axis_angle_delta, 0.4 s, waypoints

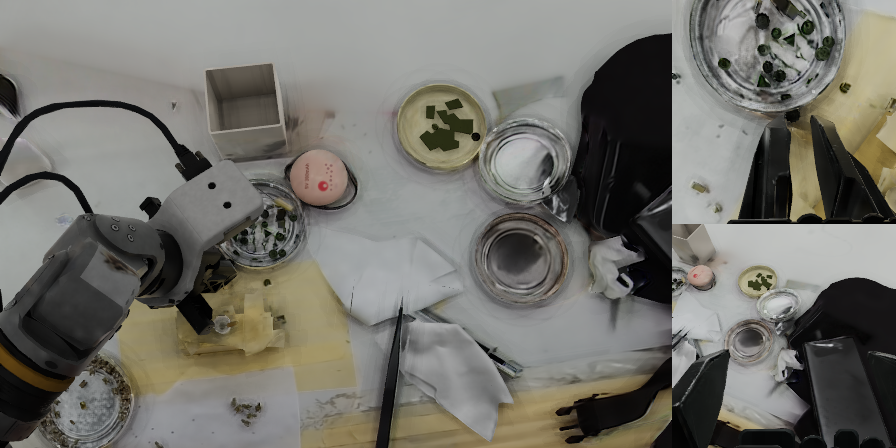R 167 -276 188, 75 34 -57, 39 -92 -3, 82. L 261 90 18, 13 -38 -92, -84 -53 10, 13. Camera 97 14 711, 26 -3 -96, -13 -99 0

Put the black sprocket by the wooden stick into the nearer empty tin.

right position: 0.0 0.0 0.0
left position: 0.3 0.1 -0.5; rotation: 0.91 -0.39 -0.15 0.3; gripper: 1.1
